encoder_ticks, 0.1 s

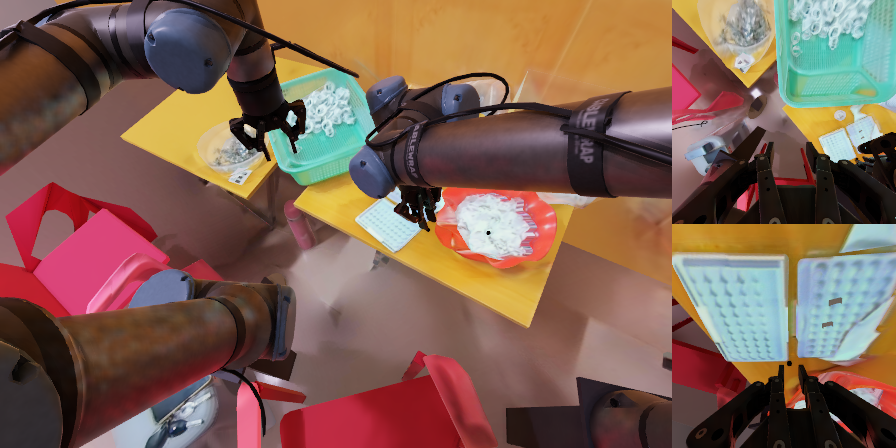R joints -29 -118 -96 -82 93 4, 342 -12 32, -24 -36 -90, 83 -55 0, 25. L joints -82 -68 -122 -82 90 -23, 337 299 220, -1 0 -100, 51 -86 -1, 51. Camera -60 26 657, 48 23 -85, 25 -96 -12
1720,701,950,1111,3108,2096,25,1113,1273,664,1115,3077,1785,51

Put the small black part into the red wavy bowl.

1720,671,969,1076,3112,2095,25,1113,1273,664,1115,3077,1785,50
